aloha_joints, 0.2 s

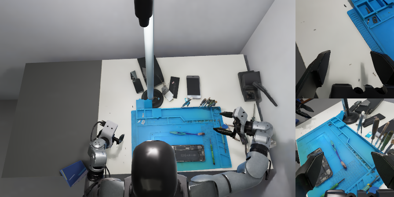R joints -35 -73 23 47 57 -2 92, 273 -279 146, 36 81 -46, 82 -51 -26, 82. L joints -11 31 10 -44 1 81 -44, 254 171 63, 60 -34 -73, -48 -88 2, 69. Camera -3 25 1028, 40 0 -92, -1 -100 0
[-0.190, 0.536, 0.168, -0.769, 0.009, 1.422, -0.772, 0.85, -0.609, -1.269, 0.404, 0.814, 0.990, -0.033, 1.602, 1.00]

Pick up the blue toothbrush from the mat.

[-0.295, 0.536, -0.002, -0.764, 0.001, 1.428, -0.751, 0.85, -0.638, -1.285, 0.539, 0.858, 1.092, -0.084, 1.604, 1.00]
